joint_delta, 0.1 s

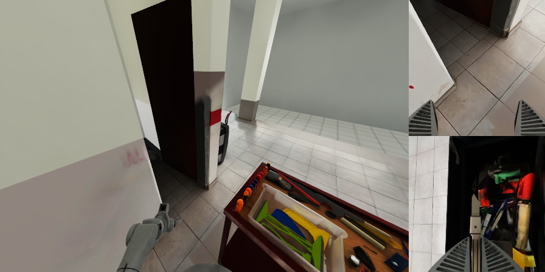R joints 34 -60 113 -55 -51 -54 -19, 141 -937 96, 15 -43 -89, -64 64 -42, 14. L joints 67 0 -1 -103 0 55 0, 447 236 -181, 51 0 -86, 1 -100 0, 119. Base. Camera 53 25 662, 87 -1 -49, -1 -100 0

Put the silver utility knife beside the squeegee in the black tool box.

R448515525481524503525495
